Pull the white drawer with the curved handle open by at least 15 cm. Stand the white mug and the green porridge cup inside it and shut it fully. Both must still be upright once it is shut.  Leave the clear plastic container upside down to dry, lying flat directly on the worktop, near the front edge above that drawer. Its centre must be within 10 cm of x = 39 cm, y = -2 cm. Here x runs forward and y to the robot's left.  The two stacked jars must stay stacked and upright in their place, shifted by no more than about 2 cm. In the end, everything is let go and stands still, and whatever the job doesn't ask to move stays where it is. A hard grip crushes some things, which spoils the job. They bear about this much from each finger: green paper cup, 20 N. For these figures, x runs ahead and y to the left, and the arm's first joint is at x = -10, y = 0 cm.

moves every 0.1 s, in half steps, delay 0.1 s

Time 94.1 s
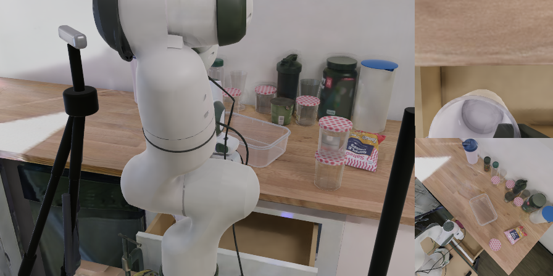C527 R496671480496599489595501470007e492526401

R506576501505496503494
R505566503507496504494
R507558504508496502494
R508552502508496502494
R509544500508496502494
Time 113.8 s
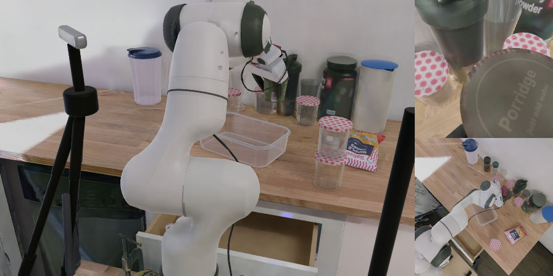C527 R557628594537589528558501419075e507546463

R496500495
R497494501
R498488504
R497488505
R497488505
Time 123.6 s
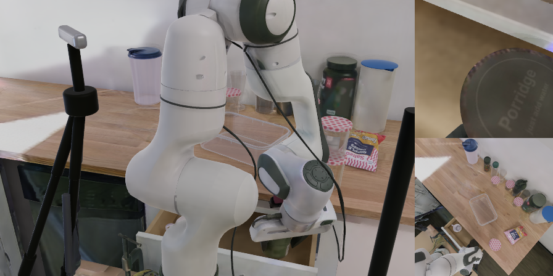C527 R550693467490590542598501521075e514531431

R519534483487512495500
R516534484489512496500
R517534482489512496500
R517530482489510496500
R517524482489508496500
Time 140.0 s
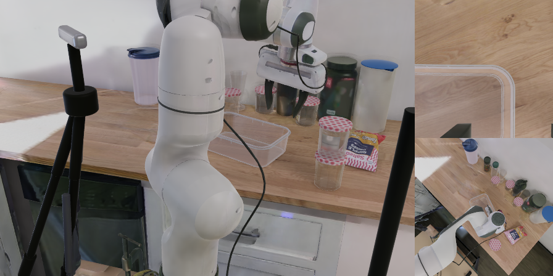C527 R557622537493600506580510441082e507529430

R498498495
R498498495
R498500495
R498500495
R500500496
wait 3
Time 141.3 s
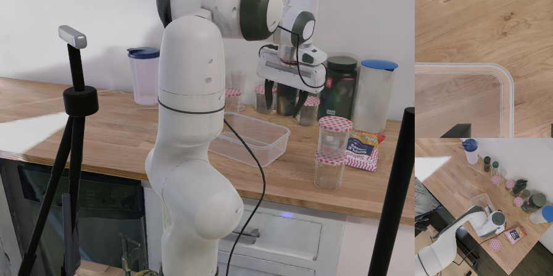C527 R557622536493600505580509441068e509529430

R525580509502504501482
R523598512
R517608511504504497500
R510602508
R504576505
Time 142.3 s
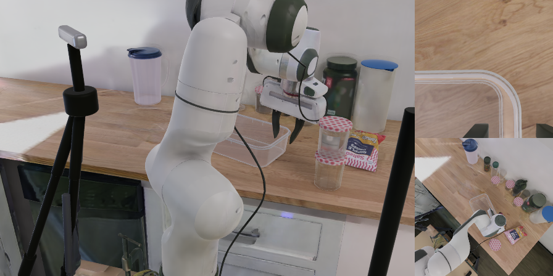C527 R560647539491599504578510439050e520534437

R497534501
R498530499503500495500
R498528499503500495500
R498528499503502495500
R496528498505502496500
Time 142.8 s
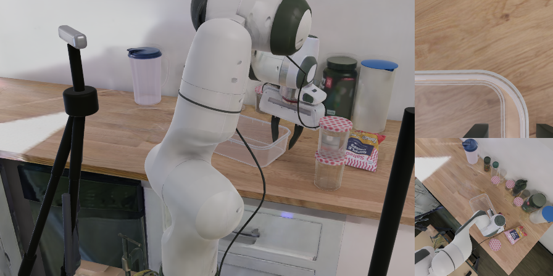C527 R560652539491600504578510439050e522536438

R496522498505500496500
R496516498505500496500
R498512499503500495500
R499508497503500495500
R499508497503500495500
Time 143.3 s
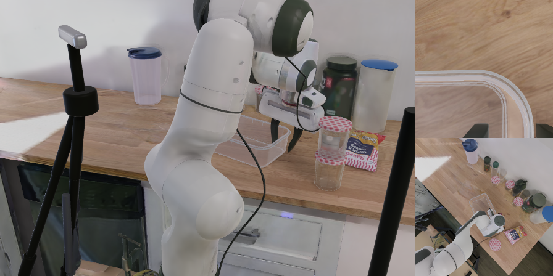C527 R560653539491599504578510439050e522536439

R499508497503500495500
R499508497503500495500
R499508497503500495500
R499508497503500495500
R499508497503500495500
R497506496
R496504495
R498498495
R501494494
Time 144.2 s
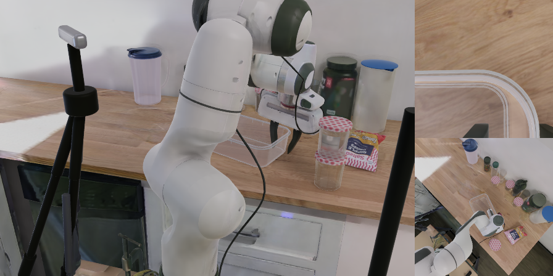C527 R559655539492600505579509439050e522536439

R501492494
R501492494
R501492494
R501492494
R501492494
R500492496
R498494495
R497498496
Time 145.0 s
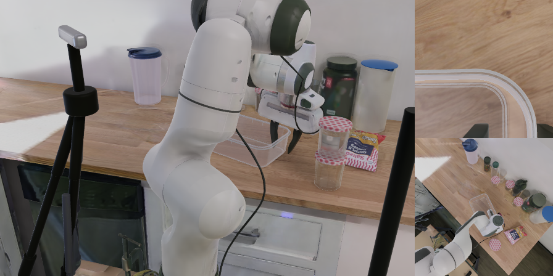C527 R560655539493600505579509439050e521536439

hold
hold
hold
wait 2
R500498500502500501460
R500498500502500501460
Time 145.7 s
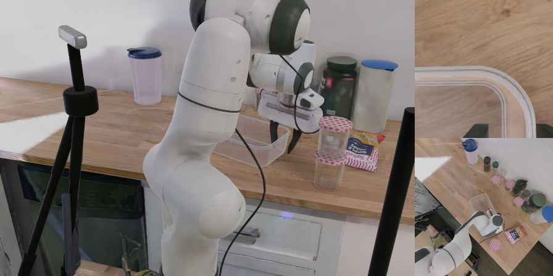C527 R560655539493600505579508439035e521536439

R500500500502500501466
R500500500502500501486
hold
hold
hold
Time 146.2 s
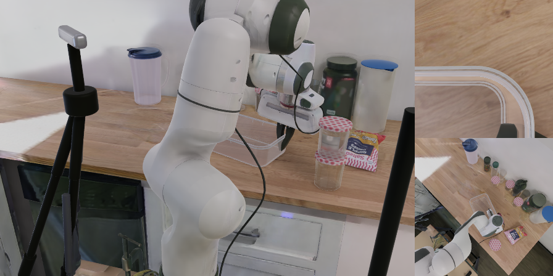C527 R560655539493600505579508439002e520535438

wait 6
R494454499492500493499
R490408497486498483499
R482368495477496471499
R478342495470496463499
R474340493467496457499
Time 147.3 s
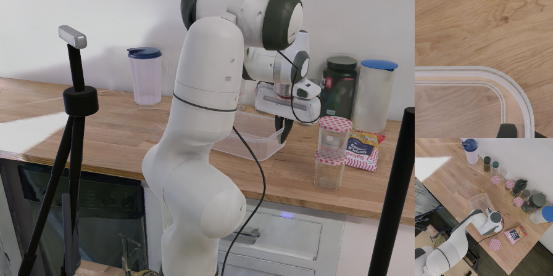C527 R558643538503600498581497441002e515533436

R477348492468496455499
R483366493468498455499
R488376493468498455499
R490388497468498455499
R491392500468498455499
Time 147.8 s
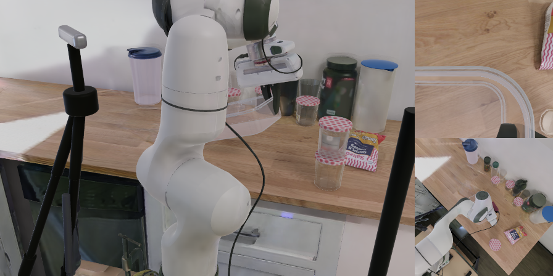C527 R552619536531593480578463450002e505530434

R490398501470500454499
R490404506470500454499
R490414510473500453499
R491422513473500453499
R490430515473500453499
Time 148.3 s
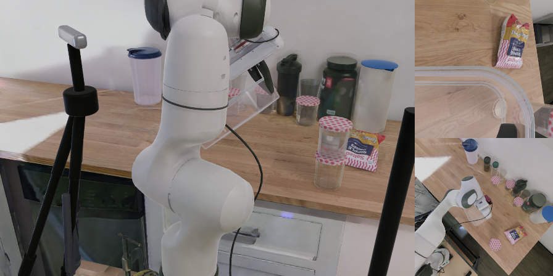C527 R548603533558575467565434463002e502531438

R488436514473500453499
R488442514476500453499
R485446515477500451499
R484450512478500452499
R482452513479498450499
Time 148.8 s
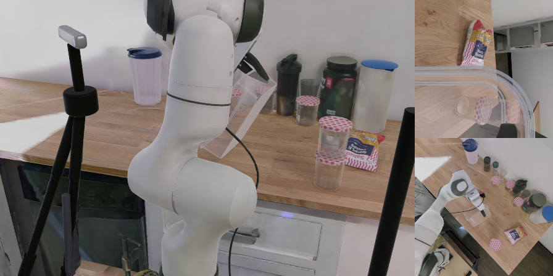C527 R544595532578548460544412480002e501534445

R482454513479498450499
R481456510480498448499
R480460507481498447499
R479464505481498447499
R479470505482498445499
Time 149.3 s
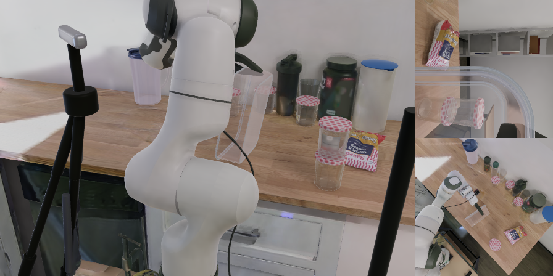C527 R539589533590518459518402495002e499538452

R477474504482498445499
R477482504483498443499
R476490503483498443499
R477502504484498441499
R477510504486498442499
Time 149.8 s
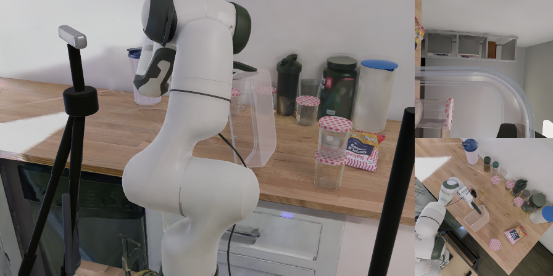C527 R536589532592485463488401510002e497543460

R481506506491500454499
R485506507495500463499
R486500508498500470499
R486496508499500472499
R487496507500500475499
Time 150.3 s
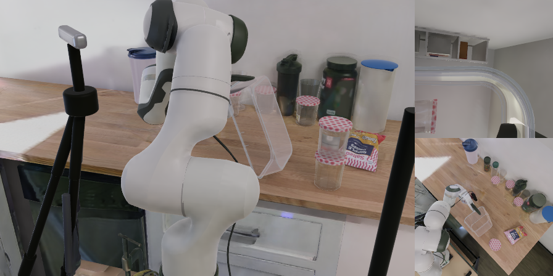C527 R535595532587466466470406517002e496549467

R485498507500500475499
R485500507500500475499
R485500507500500475499
R485498507503500479499
R485494507503500481499
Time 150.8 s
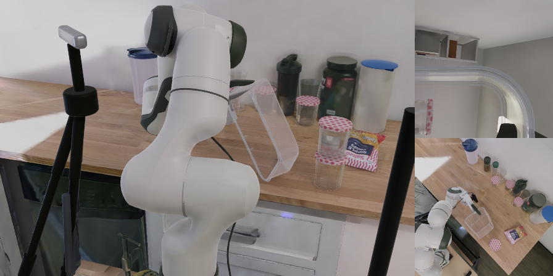C527 R535597531584458467463410520002e496552470

R486490508506498485499
R486490508507498488499
R486488508506498489499
R488488509506500489499
R488488509506500489499
R488488509506500489499
R486488508506500489499
R486488508506500489499
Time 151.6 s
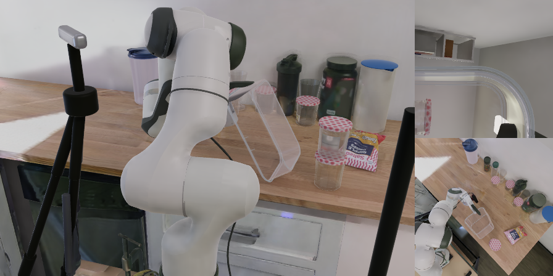C527 R535597532584456467461410520002e496553471

R488490509506500489499
R489490508505500491499
R489488508505500491499
R489488508505500491499
R489488508505500491499
R490488506505500491540
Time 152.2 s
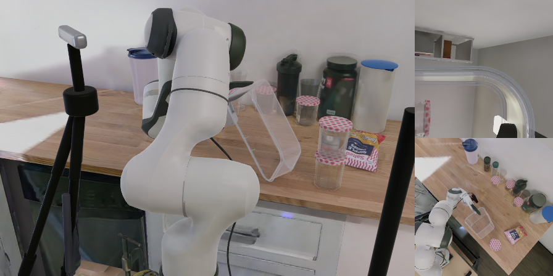C527 R535597532583456467460410520002e496554471

R490488506505502491540
R492490507504500493540
R491494509504500493540
R491494509503500495535
R492496507505500496517
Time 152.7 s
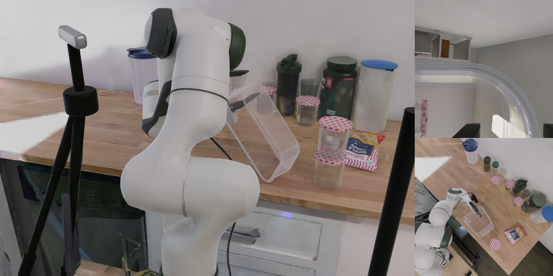C527 R534597532583454467459411520079e496554471

R493496508505500496500
R493496508505500496500
R493496508505500496500
R493496508505500496500
R492498514495506509500
R489500519486510522500
R488502526477514533500
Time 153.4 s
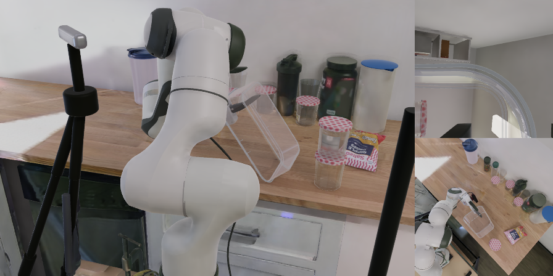C527 R534596532583455467460411522082e496553471

R491508529474516543500
R493512526471518548500
R496514525470518550500
R497520521470514552500
R500524521470512552500
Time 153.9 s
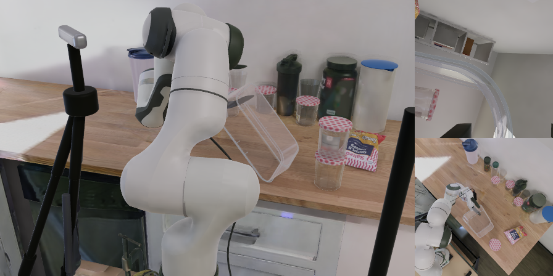C527 R532597537589469465485410541082e495553471

R501528519469510553500
R502532517467510553500
R505536516467508553500
R505538516468506551500
R503542515468504551500
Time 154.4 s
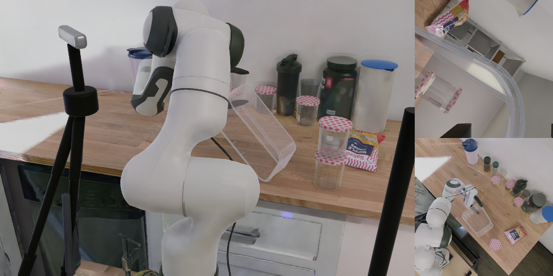C527 R531604540593487465512421560082e496553470

R501544514467504553500
R499546515467502553500
R496548516467500553500
R490552518467498553500
R488554518467498553500
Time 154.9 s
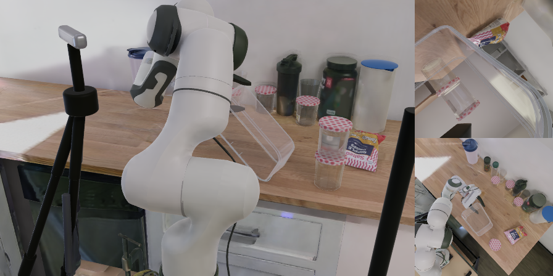C527 R531612542593506464532442575082e498553470

R481560519470494552500
R475564521470492552500
R468570521471490553500
R462574523471490553500
R460574524473488554500
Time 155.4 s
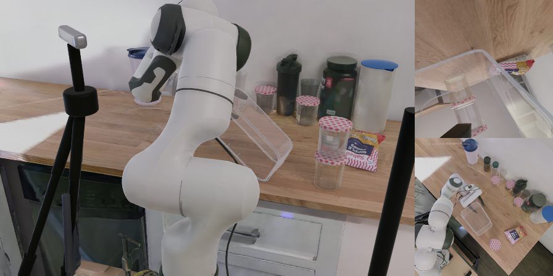C527 R527623545591525466541468586082e499553470

R460574524473488554500
R457580524474488552500
R453584527475490550500
R462568523483494539500
R460570524490496531500
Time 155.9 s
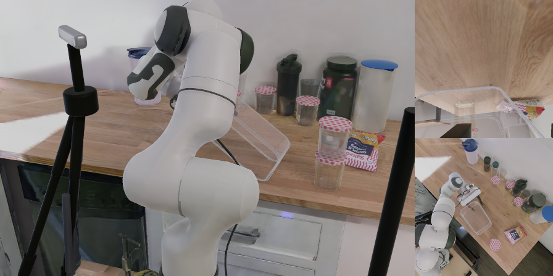C527 R520636548584544468539493592082e501556472

R454576525493498526500
R462562520496500520500
R455566523498500517500
R450572525500502516500
R456556522502502513500
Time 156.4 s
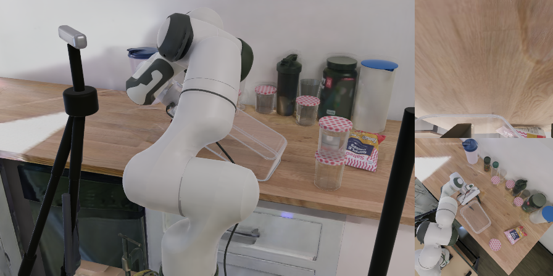C527 R514648551581550468537500593082e501561476

R451550523503504511500
R450544525504504509500
R446532528504504509500
R446522528504506509500
R447514526504506509500
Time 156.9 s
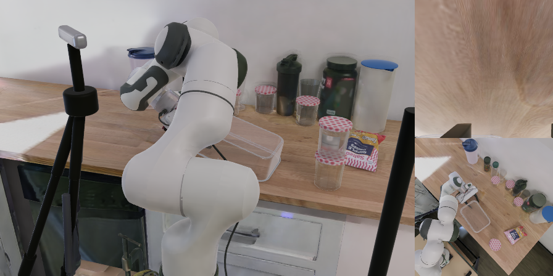C527 R506655554579553470536500593082e498567480

R448508524502506508500
R446506523504506509500
R445504522503506511500
R440500522503506515500
R436498525504506518500
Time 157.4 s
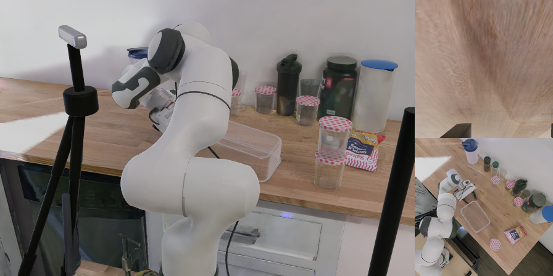C527 R497656559576558471536499593082e493570482

R430462528505506516500
R424428531503506515500
R422394530500504512500
R421374528498504508500
R442408519496504507500
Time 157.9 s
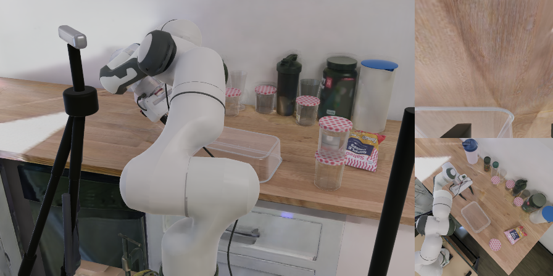C527 R485643564573563473537498593082e487571482

R465450510496504507500
R484490505494504506500
R499510502494506506500
R502514501495506504500
R498510499495504504500
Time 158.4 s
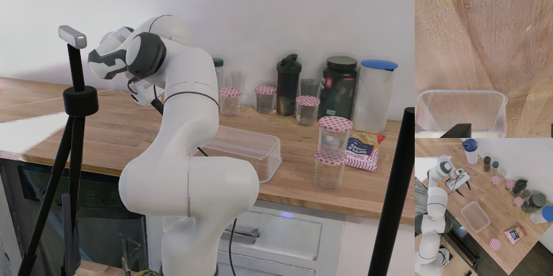C527 R481636566572563473537498593082e482572482

R495504497495504504500
R493500496495502504500
R493500496495502504500
R493500496495502504500
R495500497495502504500
R495500497495502504500
R495500497495504504500
R495500497497504505500
R495502497497502505500
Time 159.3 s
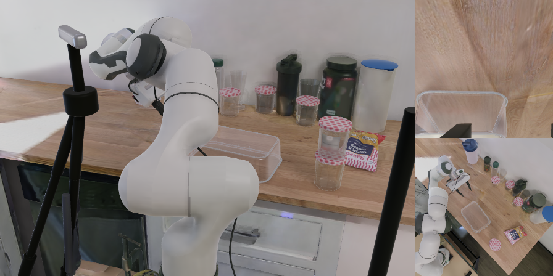C527 R481636566572563472537498593082e482572482

R493502496
R495502497
R495502497e500512504
R495502497
R495502497
R496502498
hold
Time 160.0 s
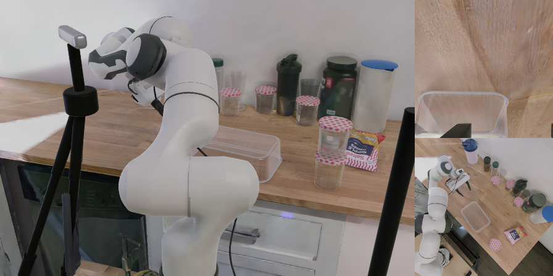C527 R480636565572564472537499593082e482572482

hold
hold
hold
hold
hold
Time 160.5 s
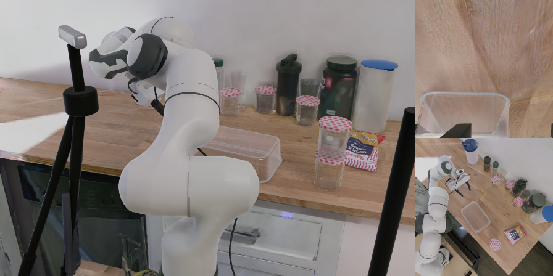C527 R480636565571564471538500592082e482573482

hold
hold
hold
hold
hold
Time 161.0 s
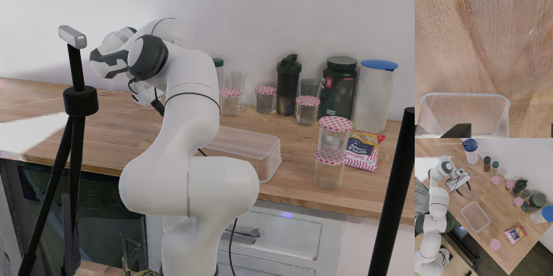C527 R480636565570565471538500592082e482573483

hold
hold
hold
hold
hold
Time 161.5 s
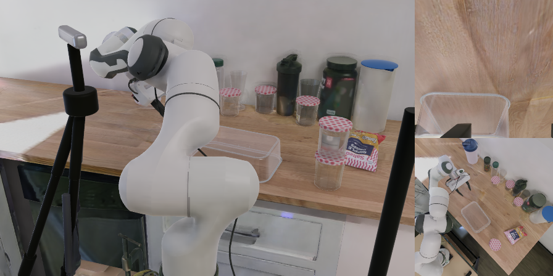C527 R480636565570565471538500592082e482573483

hold
hold
hold
hold
hold
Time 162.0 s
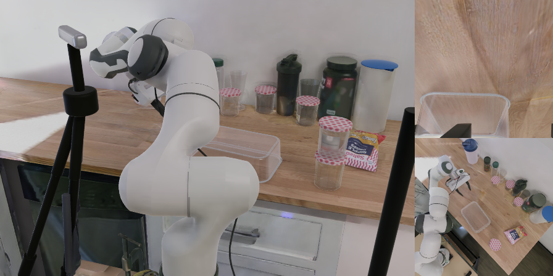C527 R480636565570565471538500592082e482573483

done
